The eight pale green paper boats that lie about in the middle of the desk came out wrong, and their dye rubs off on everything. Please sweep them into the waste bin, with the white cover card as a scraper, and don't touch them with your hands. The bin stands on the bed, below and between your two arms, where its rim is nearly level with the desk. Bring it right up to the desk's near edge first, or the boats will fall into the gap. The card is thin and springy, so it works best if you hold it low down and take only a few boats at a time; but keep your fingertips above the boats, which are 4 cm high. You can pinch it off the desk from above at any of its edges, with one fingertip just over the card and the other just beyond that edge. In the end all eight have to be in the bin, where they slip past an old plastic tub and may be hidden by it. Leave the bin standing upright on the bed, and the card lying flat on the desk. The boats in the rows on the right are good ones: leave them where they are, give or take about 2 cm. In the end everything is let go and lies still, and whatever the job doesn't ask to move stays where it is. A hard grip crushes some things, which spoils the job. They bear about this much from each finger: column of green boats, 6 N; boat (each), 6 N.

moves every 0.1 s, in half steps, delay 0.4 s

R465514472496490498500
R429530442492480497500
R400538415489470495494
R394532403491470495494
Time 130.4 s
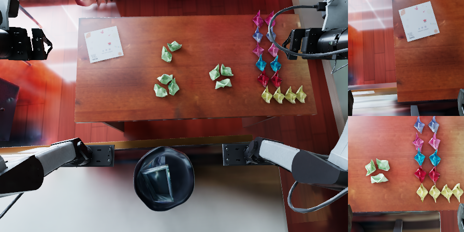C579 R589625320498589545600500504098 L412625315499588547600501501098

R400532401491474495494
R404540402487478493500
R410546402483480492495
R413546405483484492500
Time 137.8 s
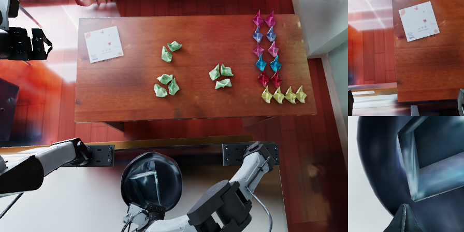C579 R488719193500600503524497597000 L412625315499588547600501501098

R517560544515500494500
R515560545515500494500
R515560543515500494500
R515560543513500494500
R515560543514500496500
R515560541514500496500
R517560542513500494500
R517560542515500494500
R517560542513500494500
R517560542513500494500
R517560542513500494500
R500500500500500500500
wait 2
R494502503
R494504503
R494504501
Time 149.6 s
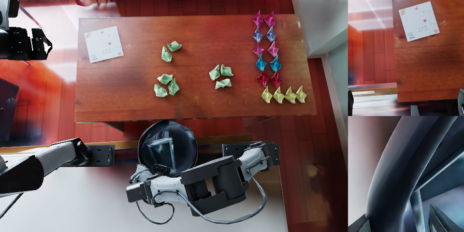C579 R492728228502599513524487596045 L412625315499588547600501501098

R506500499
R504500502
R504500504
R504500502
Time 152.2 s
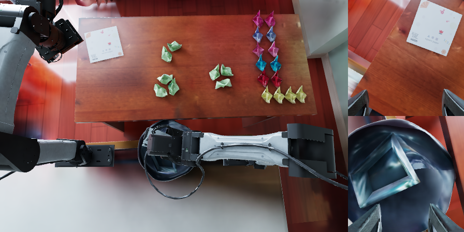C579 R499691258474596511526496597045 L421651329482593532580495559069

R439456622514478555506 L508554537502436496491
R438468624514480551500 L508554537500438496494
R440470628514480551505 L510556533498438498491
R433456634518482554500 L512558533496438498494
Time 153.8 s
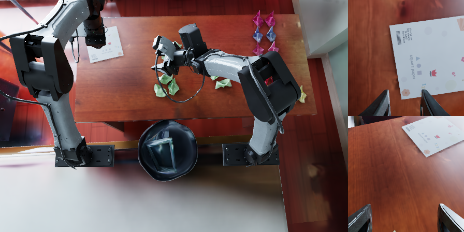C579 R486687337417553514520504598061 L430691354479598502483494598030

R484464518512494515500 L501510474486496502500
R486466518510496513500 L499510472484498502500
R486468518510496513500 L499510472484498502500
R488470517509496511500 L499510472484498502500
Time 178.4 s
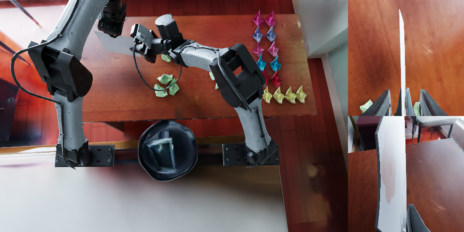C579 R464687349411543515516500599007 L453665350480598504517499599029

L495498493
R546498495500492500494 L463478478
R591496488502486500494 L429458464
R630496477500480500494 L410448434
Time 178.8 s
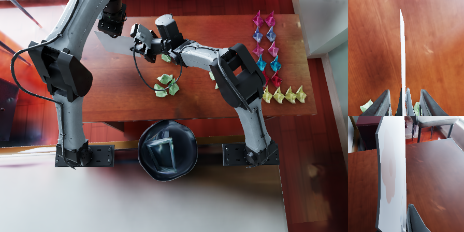C579 R464687349411543515516500599007 L453665350480598504517500599029

R653474483504478502494 L404446418
R641448484509474507494 L413456409
R626442472511468511494 L427464424510504499500
R606454460509468509494 L433474441512504499500
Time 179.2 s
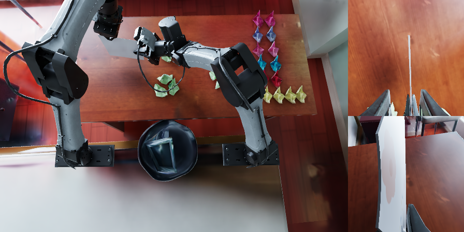C579 R467690347411544512514502599007 L450665347479598502517502599029

R597468453505470507494 L434480453514504498500
R581476452503472506494 L442484466516506498500
R569474456501476506494 L449486476516506498500
R550472460501480506494 L461490490516506498500
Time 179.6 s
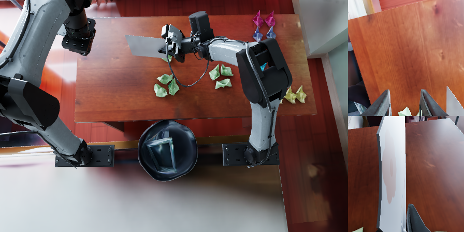C579 R493689349411546507508502600007 L432654326478597496514507599029

R537464470503484508494 L466492498516506500500
R520458478505488509494 L477498509514506500500
R510454485505490511494 L482500516514504500500
R507454489505492511494 L489502527514504500500
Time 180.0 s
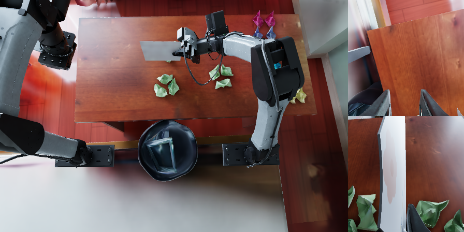C579 R506690346411546498499502600007 L422650313479598496514507599029

R505454493505494509494 L491504531512502501500
R506456495505496509494 L496504535512502501500
R506456495505496509494 L496504535514502500500
R506462497505498509494 L496504535514502500500
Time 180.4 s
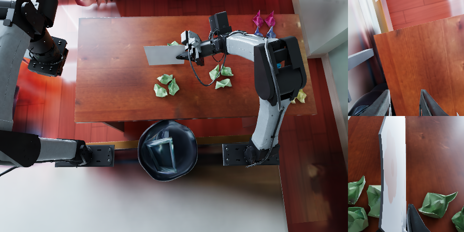C579 R509691343412547494495503600007 L419649309479598497515506599029

R504476496503498506494 L496504535514502500500
R502494496 L496504535514500500500
R501506494 L498502536514500500500
R502508496 L500502536514500500500
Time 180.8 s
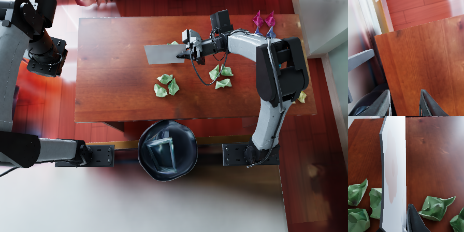C579 R509687343411545494494501600007 L418649308479598497516506598029

R500508496 L500502536514500500500
R500508498 L500502534514500500500
R500508498 L499502530512500501500
R500508498 L501502522508500501500
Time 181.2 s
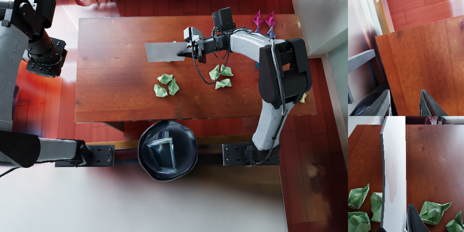C579 R509684343410542494493500600007 L418649308479598497517507598029

R500508498 L500502514
R500508498 L501502506
R500508498
R500506500
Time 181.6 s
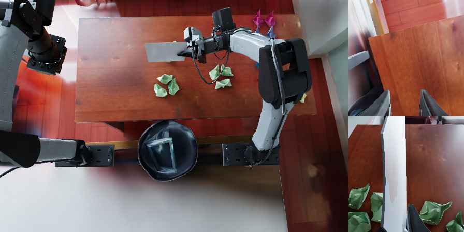C579 R509684343410542494493500600007 L418649311479598502517502599029

R500504500
R500504500
R500504502
hold
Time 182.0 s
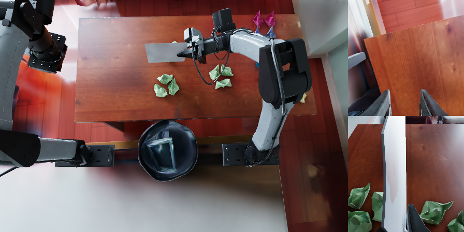C579 R509684342410543493493500600007 L418649313479598503517500599029

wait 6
R500528502
R498554502
R500580502
R502590498
R501568470
R500542444
R501518419
R496492412508500503494
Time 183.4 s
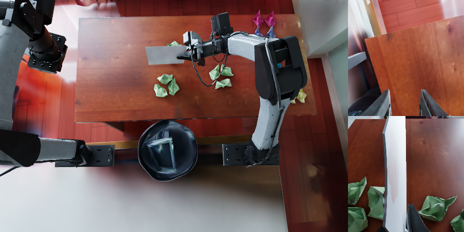C579 R509690343410543493493500600007 L418649312479598503517501599029

R492484414510500501494
R491476424510500501494
R491476441510502503494
R494478448510502503494
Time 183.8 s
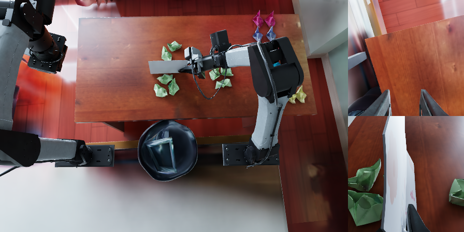C579 R511701334410542492493504600007 L418649312479598503517501599029

R495482458508502501494
R494482466508502501494
R494480479508502501494
R494482485506502501494
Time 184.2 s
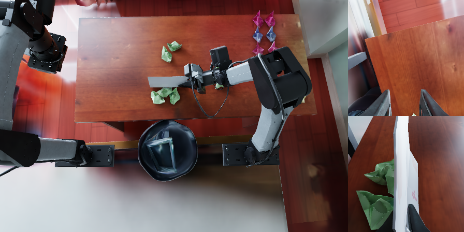C579 R511701317410543491491504600007 L418649312479598503517501599029

R495484494
R494486499
R494486503
R496486500
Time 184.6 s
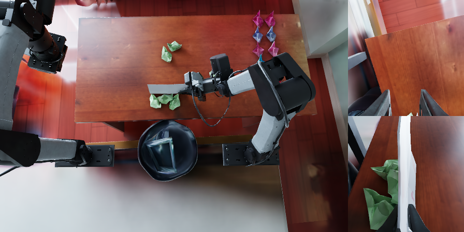C579 R511701310410543491491502600007 L418649312479598503517501599029

R496488500
R496488500
R496488500
R498492500
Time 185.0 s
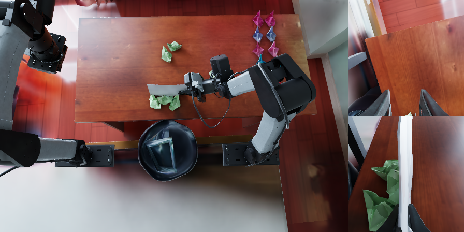C579 R511701310410543492492502600007 L418649312479598503517501599029

R500496500
hold
hold
hold
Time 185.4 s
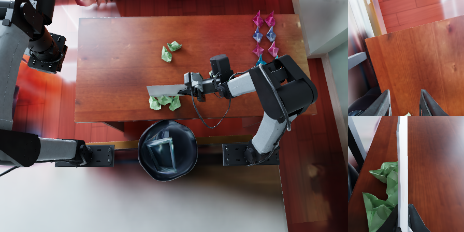C579 R511699310410543493492501600007 L418649312479598503517501599029

hold
R488500503500498500494
R479498506500494502494
R484498486500480502494
R494500468500468502494
R512506430496470500494
R522510395492472501494
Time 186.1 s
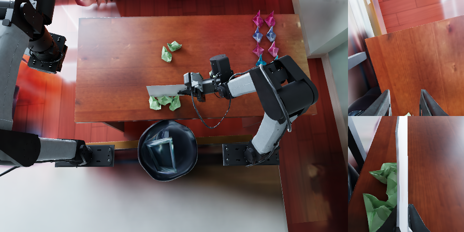C579 R510699309410543492492500600007 L418649312479598503517501599029

R526506374492482501494
R524496376494488505494
R520490389499494506494
R515490404501498508494
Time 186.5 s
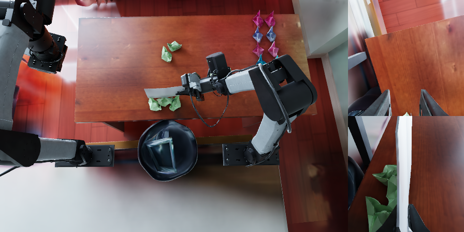C579 R509699306412544485482498598007 L418649312479598503517501599029

R512490410503500506494
R511492416505502506494
R502462464505504506494
R491432511505506506494
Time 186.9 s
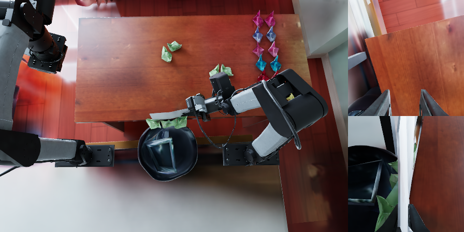C579 R514700284413544477476502597007 L418649312479598503517501599029

R483406558507508505494
R491410565496508496494
R508456584485510490494
R517494595479510488494
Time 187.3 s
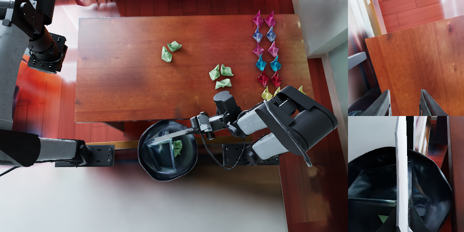C579 R517697270413543476474501596007 L418649312479598503517501599029

R520516604479508490494
R514516609483506494494
R509504614490504501494
R505500616494504503494
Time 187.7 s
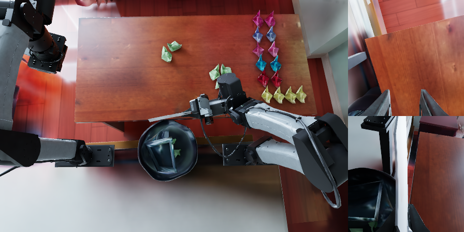C579 R513681285410541486481492598007 L418649312479598503517501599029

R503502618492506503494
R503502618492506503494
R502502621493506505494
R504504622491508505494
